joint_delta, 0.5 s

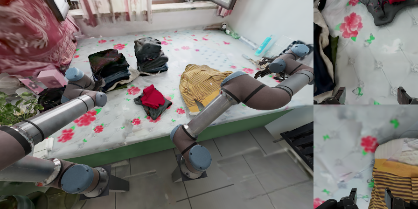R joints 23 -42 43 -105 -73 -67, 530 -1025 223, 36 -12 -92, -2 99 -13, 51. L joints 70 -92 120 -140 -88 -119, 544 264 194, 37 -9 -93, -92 -19 -35, 87. Camera -110 -63 844, 61 -9 -79, -15 -99 0

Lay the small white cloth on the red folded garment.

R500500500500500500499 L740485608391478379501
